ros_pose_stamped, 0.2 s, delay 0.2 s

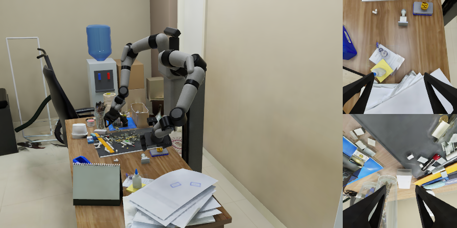R 407 -247 68, 35 -25 -90, 57 82 -1, 53. L 292 461 207, 1 -57 -82, -100 1 -1, 89. Base. Camera 639 1713 847, -31 -89 -34, -95 33 0
right_pose: {position: {x: 0.4066, y: -0.2469, z: 0.0676}, orientation: {x: 0.289, y: 0.932, z: -0.069, w: 0.210}}
right_gripper: {position: 0.0526}
left_pose: {position: {x: 0.2920, y: 0.4607, z: 0.2068}, orientation: {x: 0.672, y: -0.678, z: 0.214, w: 0.207}}
left_gripper: {position: 0.0891}
base: {forward: 0.0000, left: 0.0000, turn_left: 0.000}

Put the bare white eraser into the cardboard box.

right_pose: {position: {x: 0.4092, y: -0.2448, z: 0.0673}, orientation: {x: 0.285, y: 0.932, z: -0.066, w: 0.213}}
right_gripper: {position: 0.0537}
left_pose: {position: {x: 0.2921, y: 0.4606, z: 0.2066}, orientation: {x: 0.672, y: -0.678, z: 0.214, w: 0.208}}
left_gripper: {position: 0.0900}
base: {forward: -0.0003, left: 0.0000, turn_left: 0.000}
